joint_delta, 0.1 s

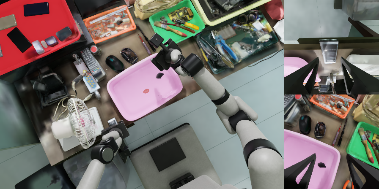R joints -15 18 -11 -110 11 78 -16, 562 -139 123, 52 24 -82, 42 -91 -1, 77. L joints -36 64 -65 -118 -79 -27 -49, 367 176 29, 30 0 -96, 1 100 1, 54. Camera 320 58 1102, 12 -6 -99, -46 -89 0

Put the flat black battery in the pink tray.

R500500500500500500500501 L505494501508495501503501
